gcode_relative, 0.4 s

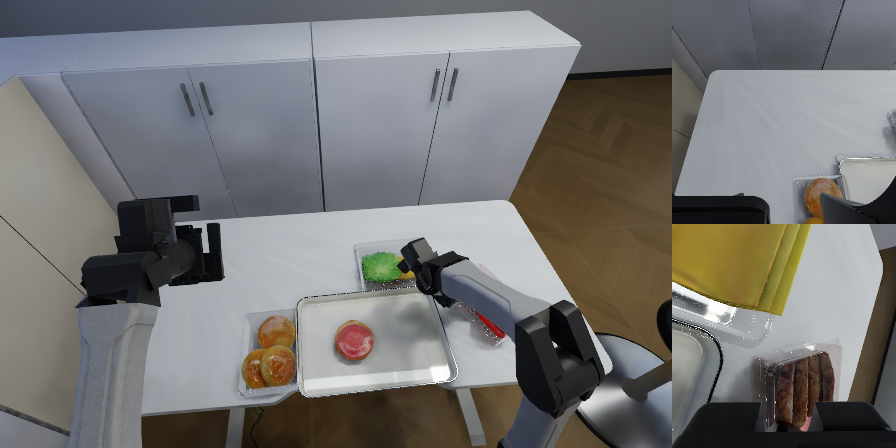R 358 -293 64, 40 -53 -75, 31 -70 65, 9. L 340 286 294, 74 -1 -68, -1 -100 1, 74. Camera -63 48 824, 68 -4 -73, -9 -100 -3

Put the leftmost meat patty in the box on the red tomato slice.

T1 G91 G1 X0.8 Y0.5 Z0.1 A0.0 B0.3 C-0.1 S7.3
